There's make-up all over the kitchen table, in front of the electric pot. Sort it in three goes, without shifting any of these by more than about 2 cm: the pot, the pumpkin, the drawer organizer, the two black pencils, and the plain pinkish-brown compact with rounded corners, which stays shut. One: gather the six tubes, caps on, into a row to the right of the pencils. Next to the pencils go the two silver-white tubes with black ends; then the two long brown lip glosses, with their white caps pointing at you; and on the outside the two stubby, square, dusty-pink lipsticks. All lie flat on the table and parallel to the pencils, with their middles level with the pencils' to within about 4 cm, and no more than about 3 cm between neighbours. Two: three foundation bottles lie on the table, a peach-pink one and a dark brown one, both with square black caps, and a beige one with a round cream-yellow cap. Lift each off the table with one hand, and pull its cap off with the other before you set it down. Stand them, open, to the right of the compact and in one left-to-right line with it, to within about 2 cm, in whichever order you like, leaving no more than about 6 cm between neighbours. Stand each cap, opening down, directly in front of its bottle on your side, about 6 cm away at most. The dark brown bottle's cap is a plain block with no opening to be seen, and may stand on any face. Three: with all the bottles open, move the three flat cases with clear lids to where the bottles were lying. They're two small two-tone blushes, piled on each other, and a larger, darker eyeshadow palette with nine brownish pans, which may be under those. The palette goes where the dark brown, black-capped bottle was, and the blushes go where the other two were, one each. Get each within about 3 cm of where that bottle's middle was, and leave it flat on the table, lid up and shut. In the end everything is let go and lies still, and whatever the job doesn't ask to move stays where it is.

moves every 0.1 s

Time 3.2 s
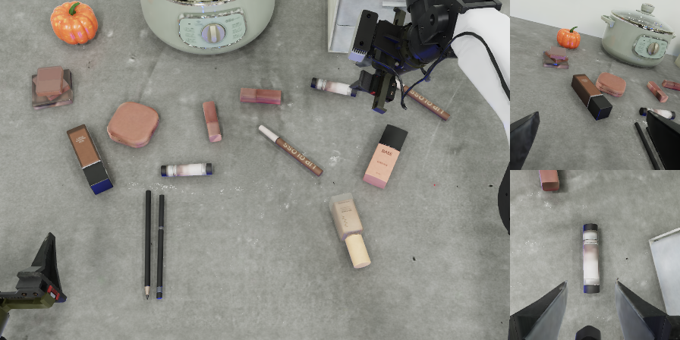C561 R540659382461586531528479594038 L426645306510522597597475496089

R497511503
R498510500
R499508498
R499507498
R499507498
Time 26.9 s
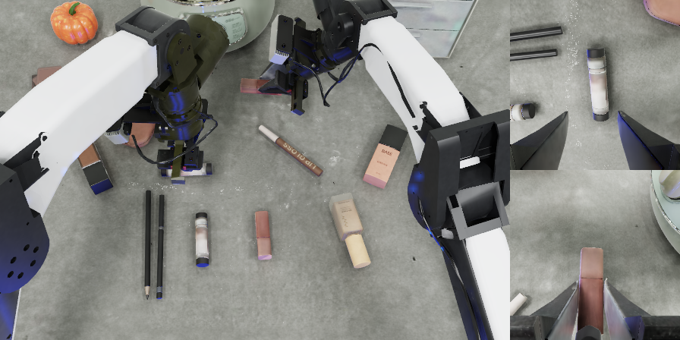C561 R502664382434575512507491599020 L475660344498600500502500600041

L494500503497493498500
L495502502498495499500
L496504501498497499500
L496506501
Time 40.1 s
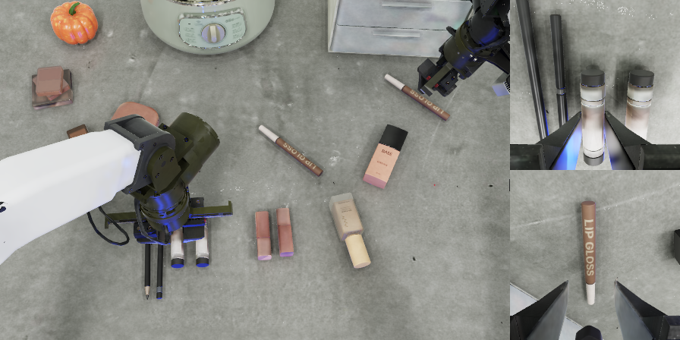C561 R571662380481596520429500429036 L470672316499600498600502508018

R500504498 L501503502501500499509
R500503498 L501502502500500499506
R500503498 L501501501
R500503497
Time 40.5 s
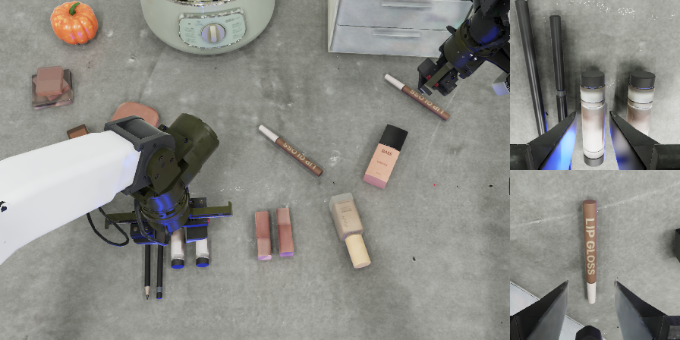C561 R571662381481596520429500429036 L470672317499600498600501507027

R500504497
R500503498
R500502499
hold
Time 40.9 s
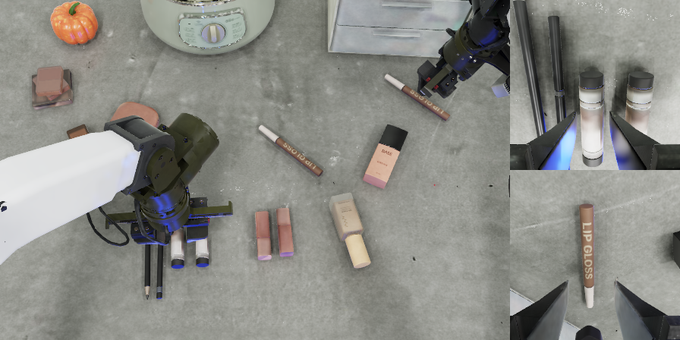C561 R571663380480596518429499429036 L470672317499600498600501507027

hold
hold
R499505501502499497500 L500495501
R498510503505499495500 L500490500
R498513507508498493500 L499478501501500500500
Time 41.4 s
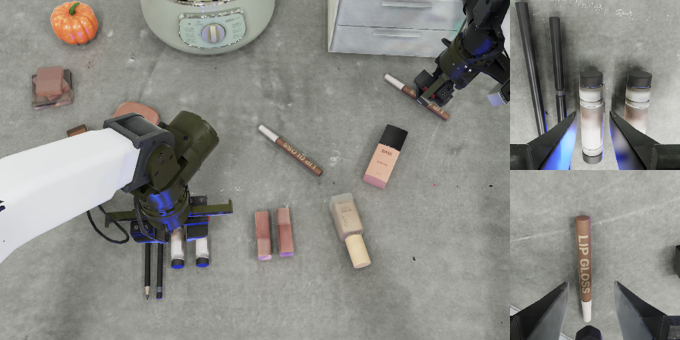C561 R570667379483597519430502429036 L470671317499600498600501507027

R497512511510497493500 L497469501502501500500
R499511511507498495500 L491466503507505499507
R500509510504499497500 L486468505511510499507
R501506507503499498500 L483471506513513499511
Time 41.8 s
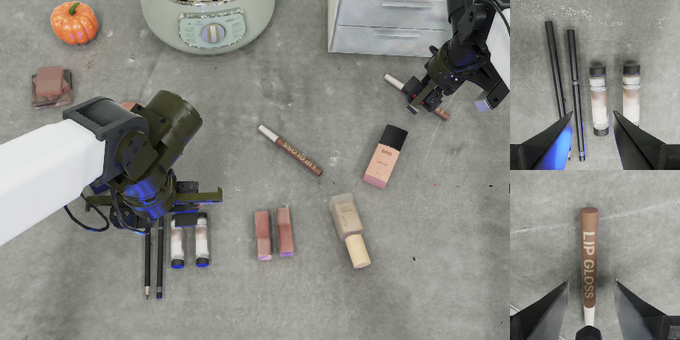C561 R569671382487596525431509428036 L468660318502600506600498502032

R500508504 L483474507514514498508
R500504503501499499463 L483475508515515497511
R500501502501500499463 L484475509516515497508
R500500501500500499479 L485475510517515498508
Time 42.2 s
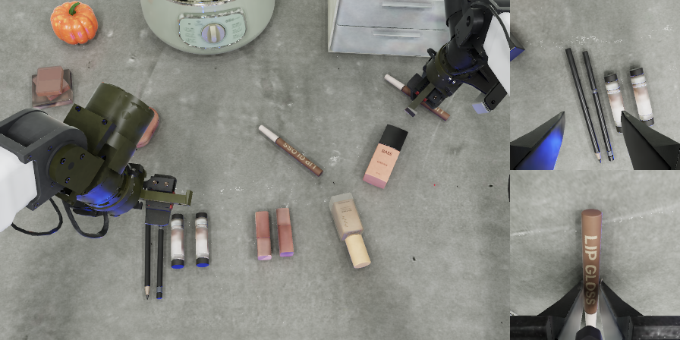C561 R569673382487596526431510428012 L460649320509596525598495481047

R500500501500500499489 L485475510517515498505
R500500501500500499489 L484475509516515497500
R500500501501500499489 L485474509516516497500
L493483506510511498500
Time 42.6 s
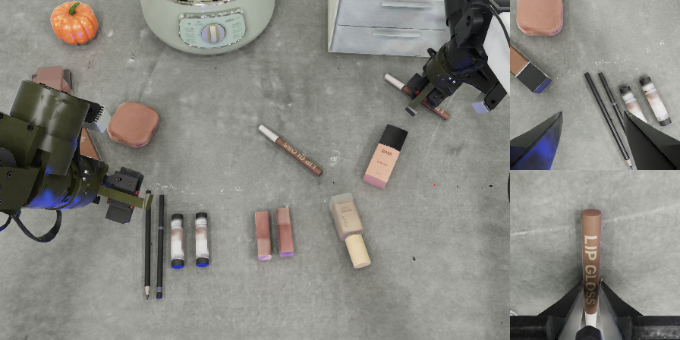C561 R569673382487596526431510428012 L454640323517590541593499464050

R501497501 L495485505509509498500
R501494500 L493485504508509497500
R501493500 L492483505509508497500
R500493500 L496487504507507498500
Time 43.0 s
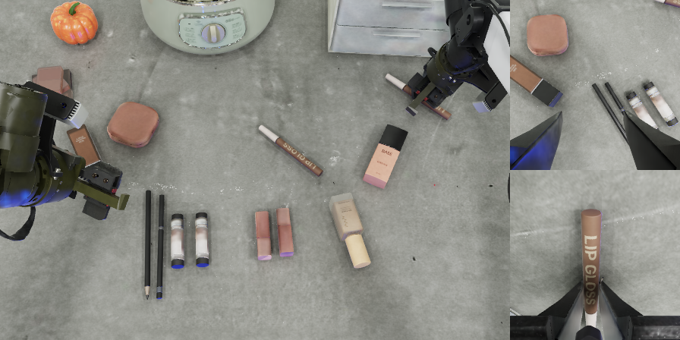C561 R570672382488596526431511428012 L450636325522586547590500457050

R499483501 L496487503505505499500
R499474500 L494485504504504499500
R499480500 L496488503503502499500
R499490499 L500492502
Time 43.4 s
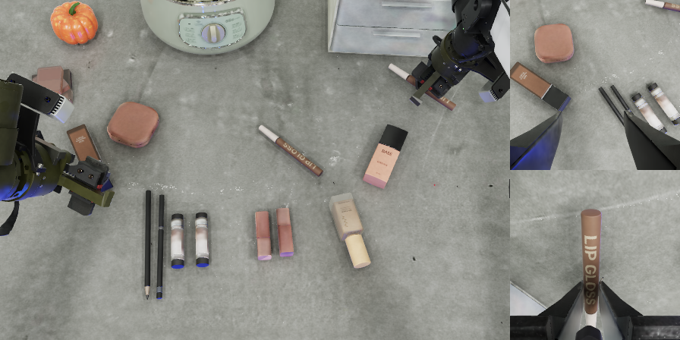C561 R570666383488596526431511428012 L448633326524584549588502453050

R500497499 L502494500
R500497500 L502494501
R499497500 L502494501
R499497500 L502495501
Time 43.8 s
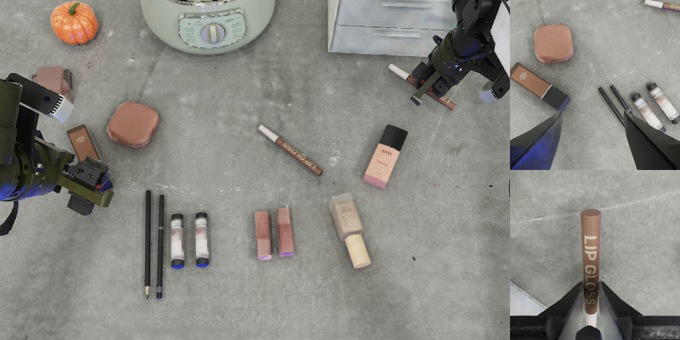C561 R570666382488596526431511428012 L448632325525584549588502453050

R500497500 L502496501
R499498500 L501497501
R499498500 L501498501
hold
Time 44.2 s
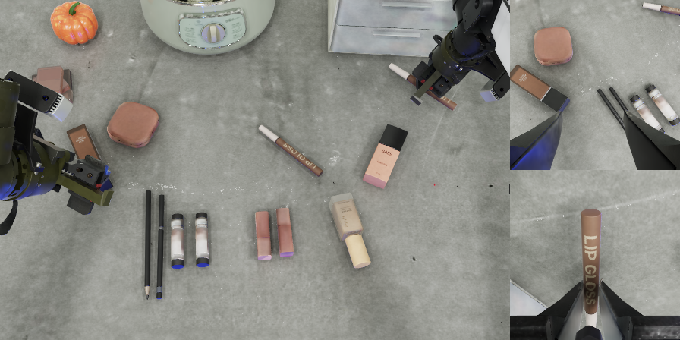C561 R570666382488596526431511428012 L448632326525583549588501453050

hold
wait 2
R492496495500498500490
R485492488
R477488483500493500490
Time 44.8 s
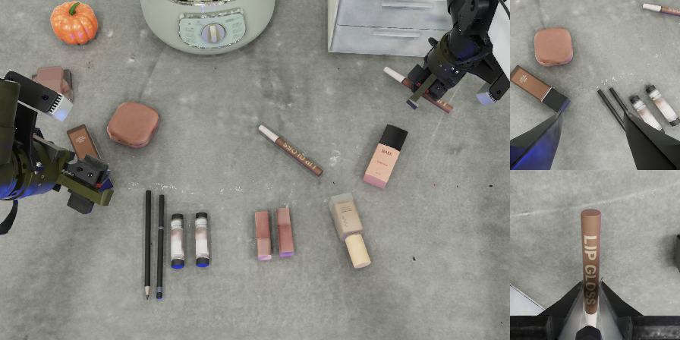C561 R566664379487596525434511426012 L448632326525583550588501453050

R474487481500489499490
R475490480499483499490
R476492480499479499490
R478494480498477499490
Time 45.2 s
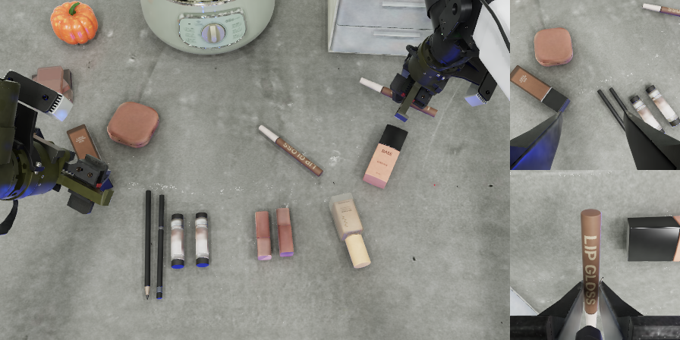C561 R557660373483596522448511415012 L448632326525583550588501453050

R480495481498477499490
R480496481498477499490
R480496481498477499490
R479497481499477500490
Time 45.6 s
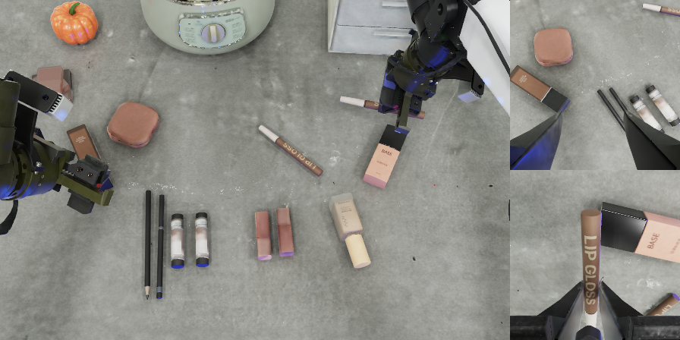C561 R548658365478597514477509403012 L448632326525583550588501452050

R480497481499477500490
R480497481499477499490
R480497481498476499490
R480498481498476499490
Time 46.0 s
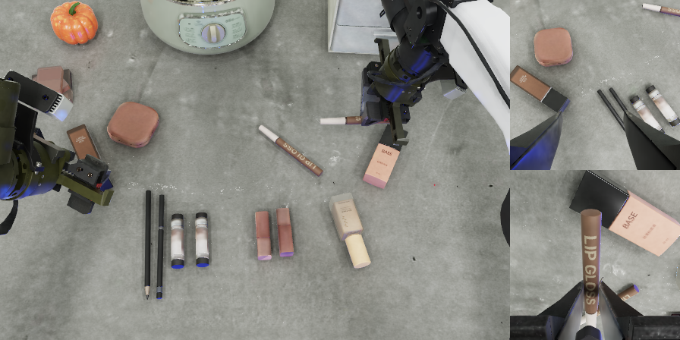C561 R540656358475597506506507400012 L448632326525583550588501452050

R481499481499477499490
R481500481499477499490
R480499481498477499490
R480498481498477499490
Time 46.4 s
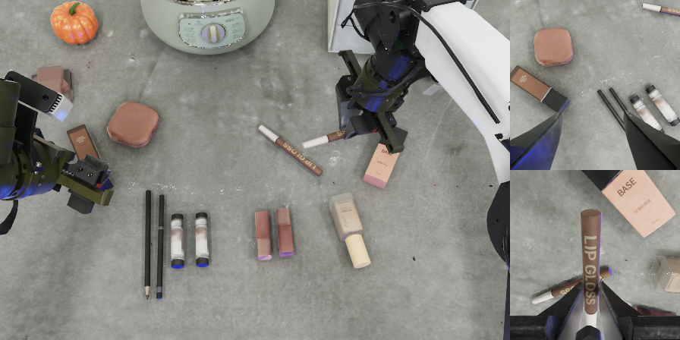C561 R532655352476597498534506406012 L448632326525583550588501452050

R481500481498477499490
R481503481498477499490
R481503482498477499490
R481502482498477499490
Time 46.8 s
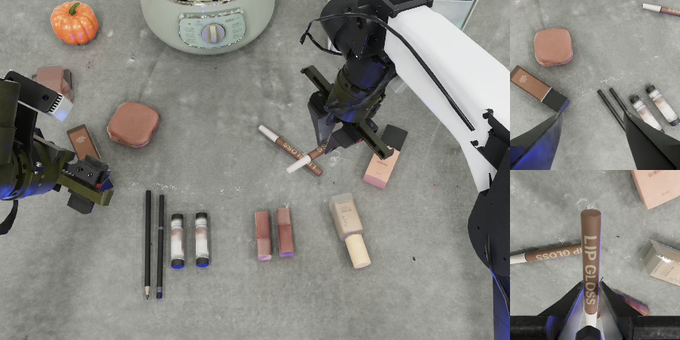C561 R524655345478597489559505420012 L448632326525583550588501452050

R482502481498477499490
R482502481498477499490
R482502482498477499490
R482503482498477498490
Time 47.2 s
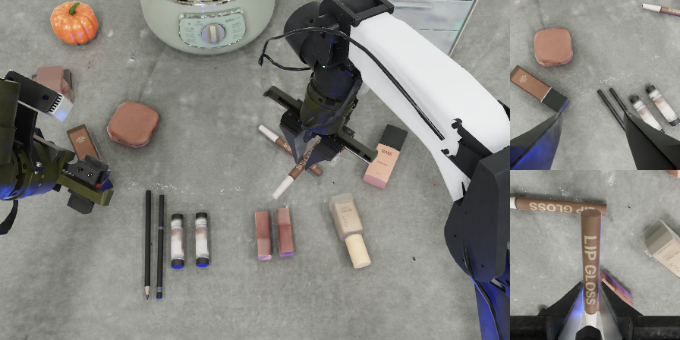C561 R515655338482597482580504440012 L448632326525583550588501453050

R483503482498477498490
R483503481498477498490
R483503482498477498490
R483503482499477498490
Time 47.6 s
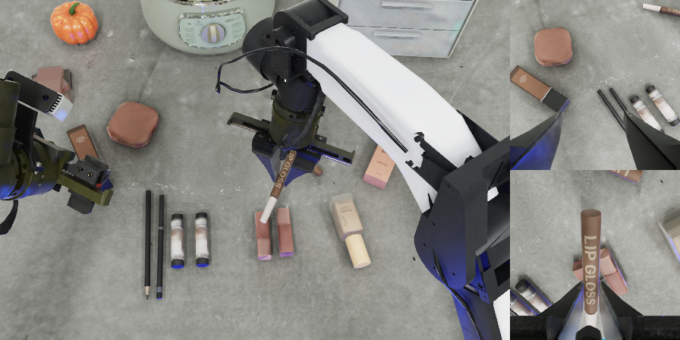C561 R507655331489596476594502465012 L448632326525583550588501453050

R483504482498477498490
R482505481498477498490
R481507480498477498490
R481514480498480499490
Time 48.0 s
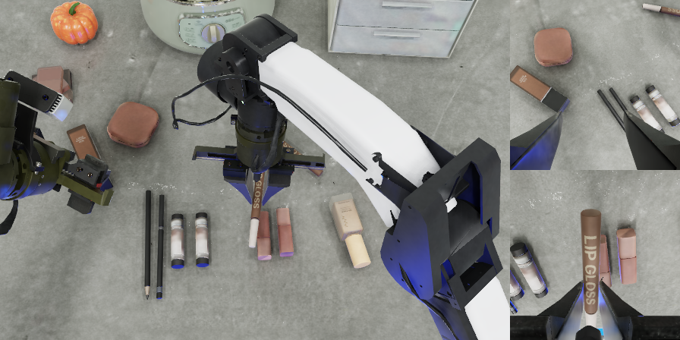C561 R499656324497596473600501493012 L448632326525583550588501453050

R482519482499483499490
R490516490499490499490
R495518496500495499490
R499520499500497499490
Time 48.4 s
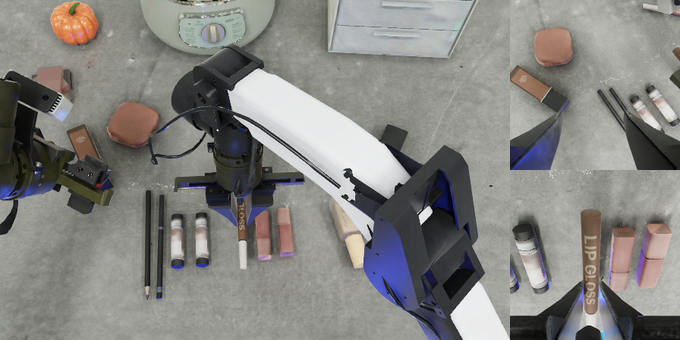C561 R494661319501596471600501504012 L448632326525583550588501453050

R499521500
R498517500
R499514500
R500512501
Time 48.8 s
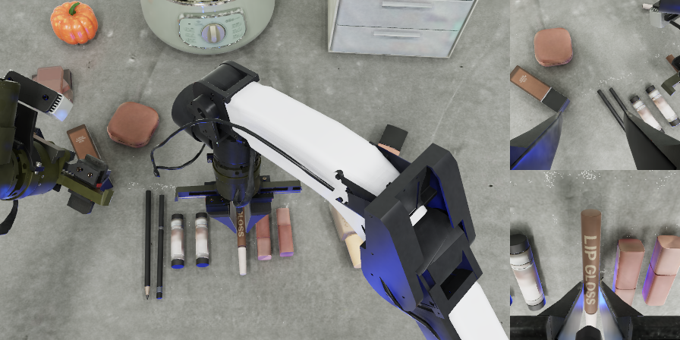C561 R494667319501596472600500506012 L448632326525583550588501453050

R501512501
R501512500
R501509500
R501508501
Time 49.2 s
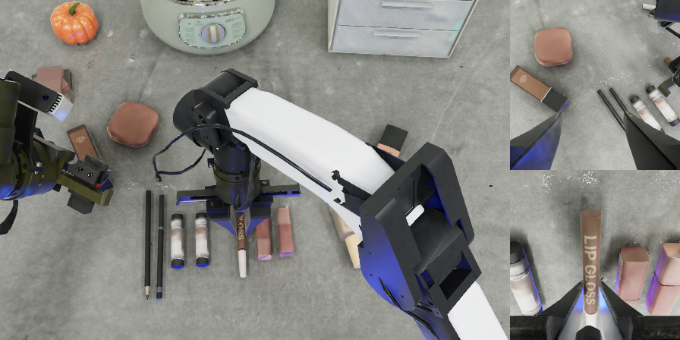C561 R494670319501596472600501506012 L448632326525583550588501453050

R501509501
R501509500
R502506500500499499514
R502504500500499499509
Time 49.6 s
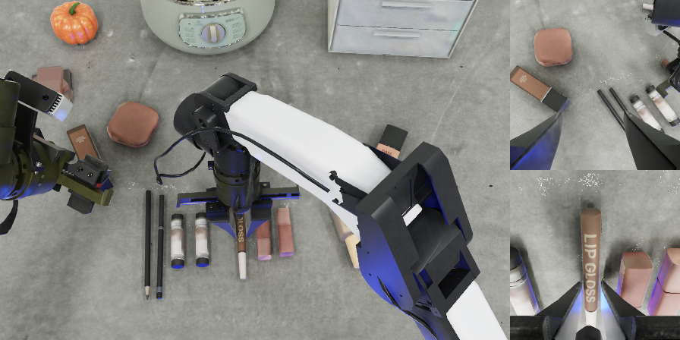C561 R494672319501596472600500506018 L448632326525583550588501453050

R501503500500499499506
R501502501
R501502501
R501502500
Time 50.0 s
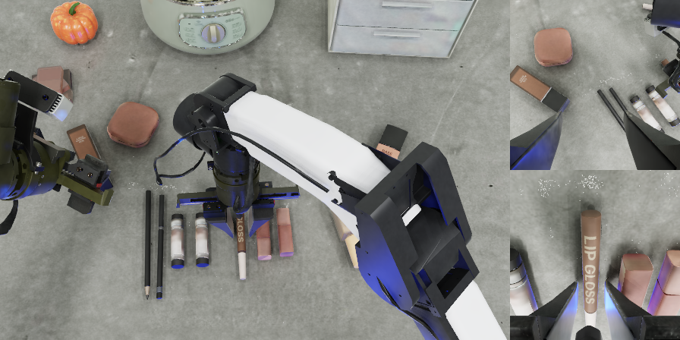C561 R494672319502596472600500506021 L448632326525583550588501453050

R501502500
hold
hold
hold
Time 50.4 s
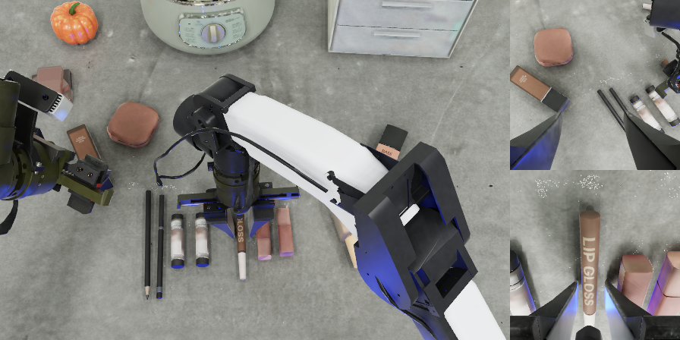C561 R494673319502596472600500507021 L448632326525583550588501453050

hold
R501494500
R501489500
R503479503500499500500
R504470507501498501500
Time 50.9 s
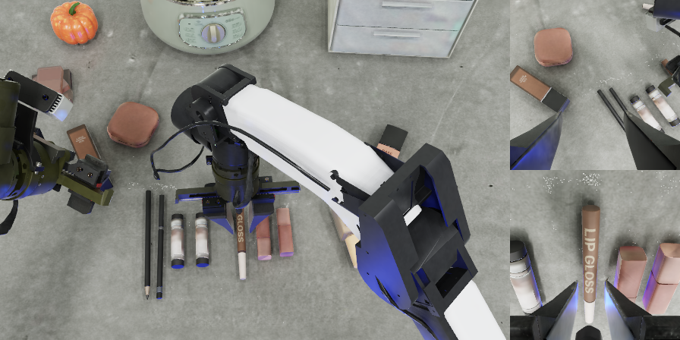C561 R494669319502596472600500507021 L448632326525583550588501453050

R511474515504491502506
R517482522507486503506
R518489527509482504508
R516490529510481505505
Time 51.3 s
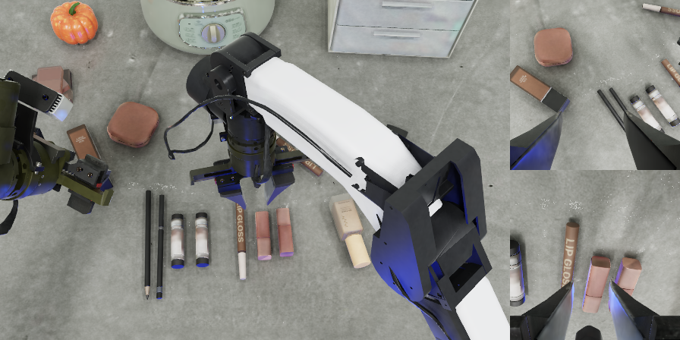C561 R500662328503598480597502525029 L448632326525583550588501453050

R514493529510480505508
R514494529511480506506
R514495530511479506505
R513495531511479506500
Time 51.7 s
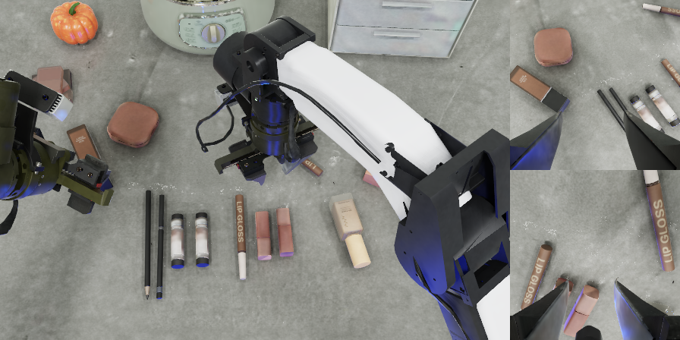C561 R505660337501600490589504545037 L448632326525583550588501453050

R513496531511479506500
R512496529511481506500
R506496520508487505500
R504497517506490504500
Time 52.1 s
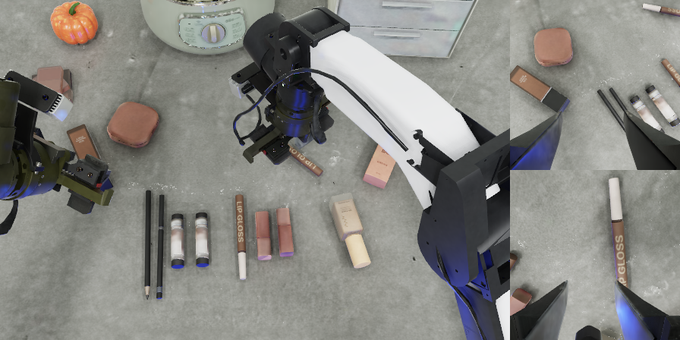C561 R511660347496600501576502565038 L448632326525583550588501453050

R503498515505492503500
R503498515505493503500
R503499514504495503500
R502499511503496503500
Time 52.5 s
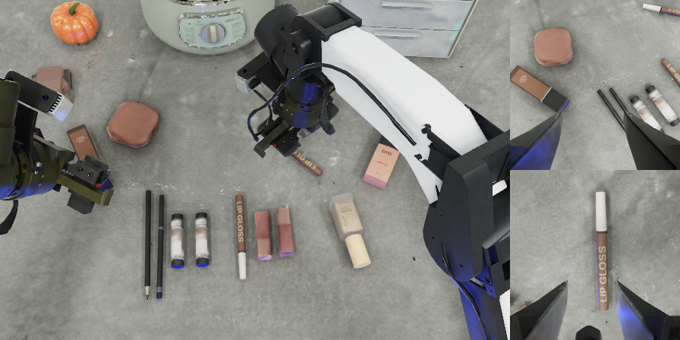C561 R513660352494600505571500571038 L448632326525583550588501453050

R500499508502497503500
R499502507501498503500
R498503507501499503500
R498505507
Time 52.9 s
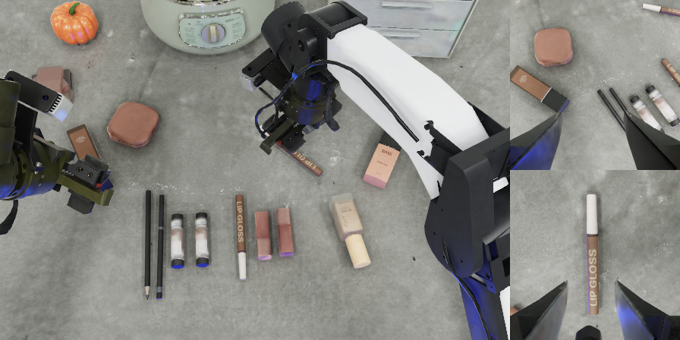C561 R515661354494600506569500572038 L448632326525583550588501453050

R498504507
R496501505
R496499503
R496499502
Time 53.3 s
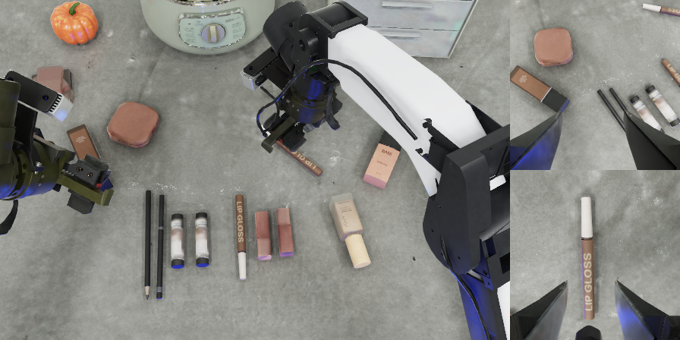C561 R515662355494600506569500572038 L448632326525583550588501453050

R496499501
R496499501
R496499501
R497499501
R498499501
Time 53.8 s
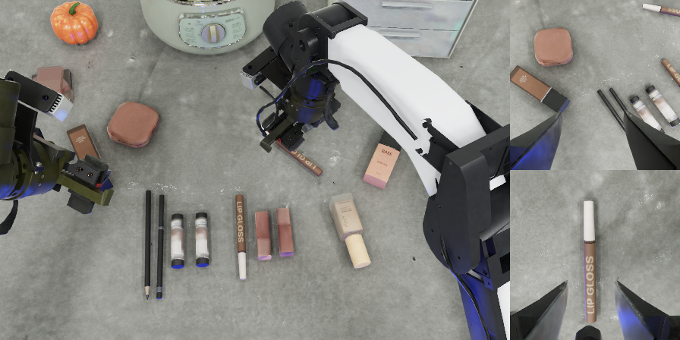C561 R514662355492599506569501572038 L448632326525583550588501453050

hold
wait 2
R499509501500499500500
R497519502
R497525501
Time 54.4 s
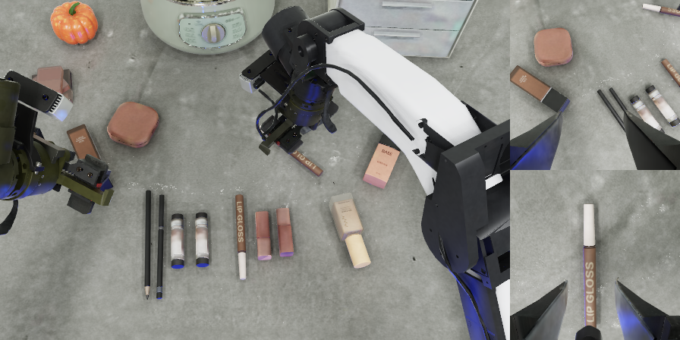C561 R514666355491599507569501572038 L448632326525583550588501453050

R497526501500498500500
R497519501
R497513502
R498507501500499500462
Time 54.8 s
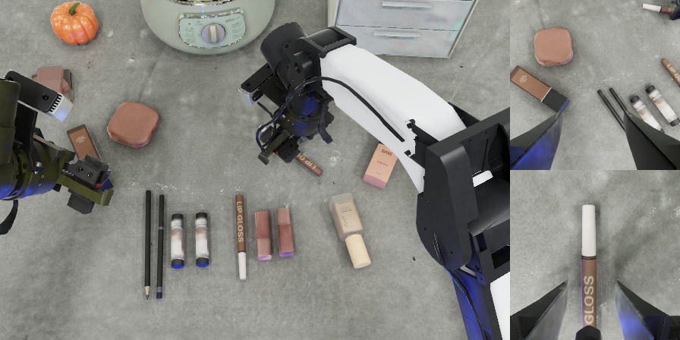C561 R513672356491599507568501573030 L448632326525583550588501453050

R499504499499499499462
R499503499499500499478
R500502498499500499488
R500502498500500500489
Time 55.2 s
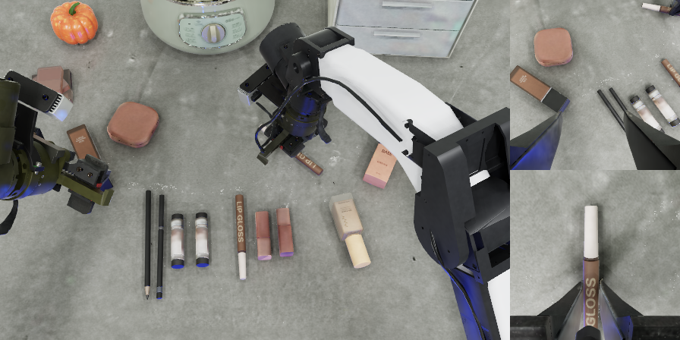C561 R513673356491599507568501573012 L448632326525583550588501453050

R500503498499500500489
R500498498
R500493498
R500483499
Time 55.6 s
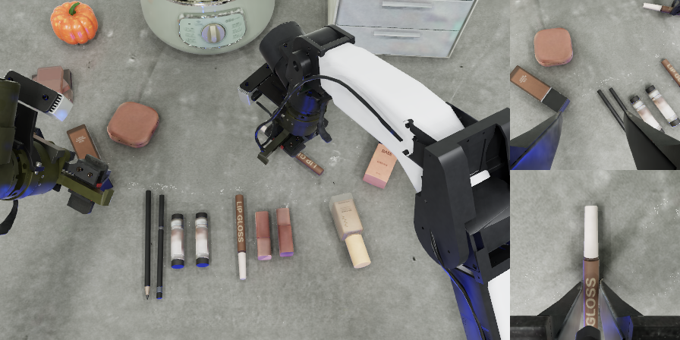C561 R513672356492599506568501574012 L448632326525583550588501453050

R500475500
R500483499
R500492498
R500496499
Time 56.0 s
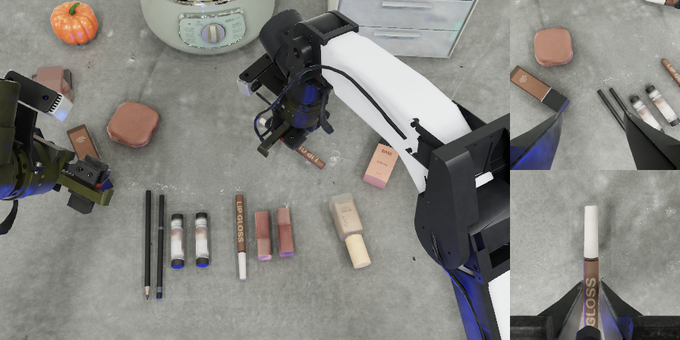C561 R513667356492600505568502574012 L448632326525583550588501453050

R499496501
R499496501
R499496501
R500497500
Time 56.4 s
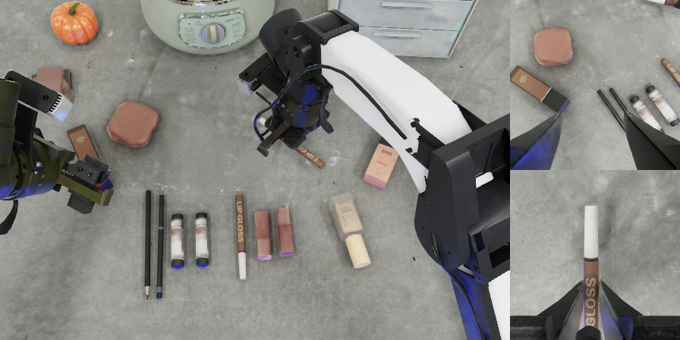C561 R513667356492600505568502574012 L448632326525583550588501453050

R500497500
hold
hold
hold
R495500493501496500490
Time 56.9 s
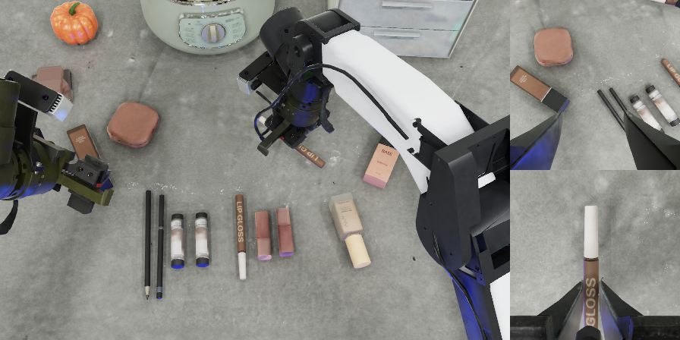C561 R513666355491599506567502574012 L448632326525583550588501453050

R490499487501492500490
R487497486501485500490
R488497487501480500490
R491498489500478500490
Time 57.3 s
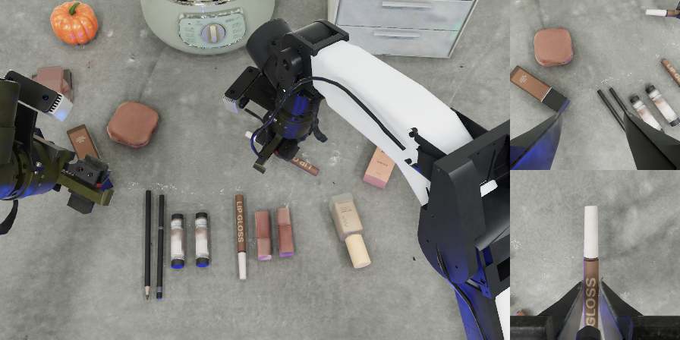C561 R508665350490599504553502585012 L448632326525583550588501453050

R492499491500477500490
R493499490500477500490
R493499489500477500490
R493498489500477500490
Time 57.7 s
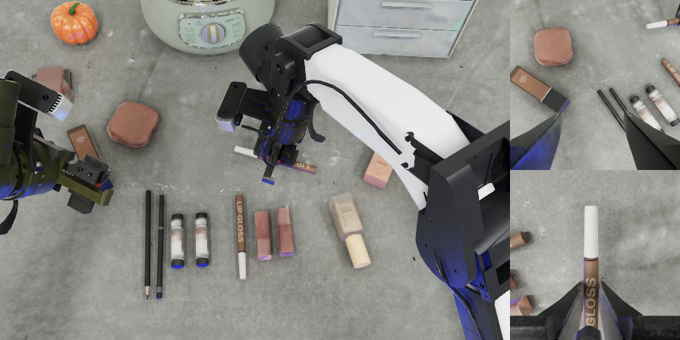C561 R506665347489599502531502595012 L448632326525583550588501453050

R493498489500477500490
R493498489500477500490
R493499489500477500490
R493499489499476500490
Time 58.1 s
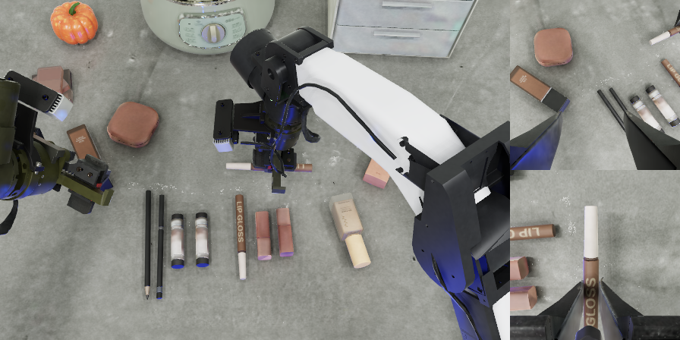C561 R504664342489599499500501600012 L448632326525583550588501453050

R493498489499476501490
R493500488499477501490
R493502487499477500490
R493501487499477500490
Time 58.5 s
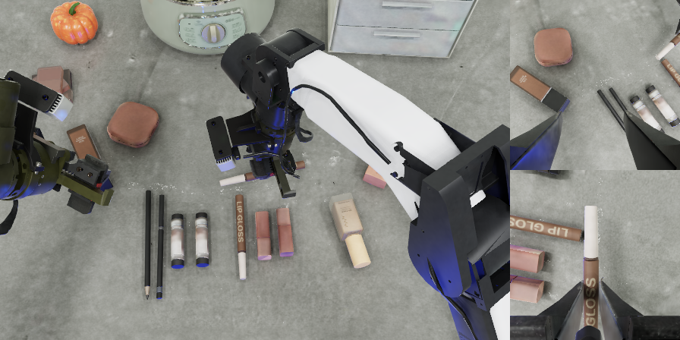C561 R501664339489599496475501597012 L448632326525583550588501453050

R493501488499477500490
R493501488499477500490
R493502488498477499490
R493503487498476499490
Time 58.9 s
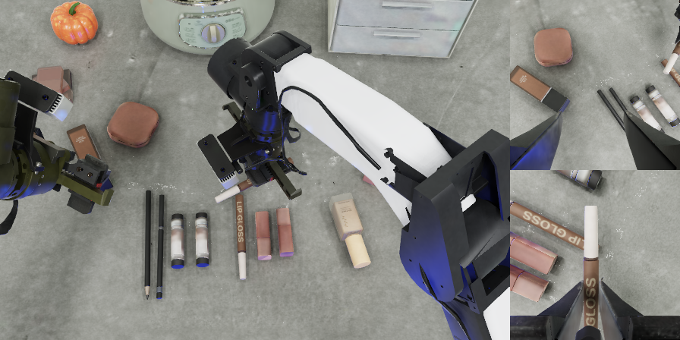C561 R499663336490599494449500586012 L448632326525583550588501453050

R494503486498476499490
R495503487498477500490
R495503488498477500490
R494503488498477499490
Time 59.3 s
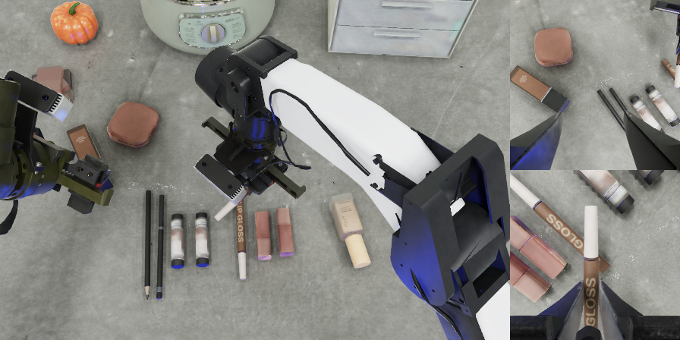C561 R496663332493599491425500566012 L448632326525583550588501453050

R494503486498477499490
R495503486498477499490
R496503487498477499490
R496504488499477498490
